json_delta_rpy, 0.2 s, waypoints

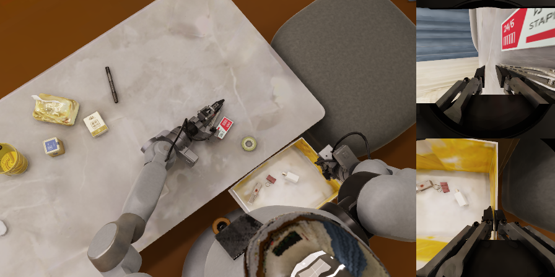R 102 -397 -47, 36 -3 -93, 4 -100 5, 5. L 458 -239 22, 16 -94 -30, -5 29 -95, 26. Camera 123 64 1300, 20 -15 -97, -60 -80 0

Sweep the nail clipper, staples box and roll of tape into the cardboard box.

{"right": {"position": {"x": -0.8, "y": 0.0, "z": -0.5}, "rotation": {"roll": 0.0, "pitch": 0.1, "yaw": 0.2}, "grip": 0.00}, "left": {"position": {"x": -74.1, "y": -21.2, "z": -0.2}, "rotation": {"roll": 0.0, "pitch": 0.1, "yaw": -0.9}, "grip": 0.27}}
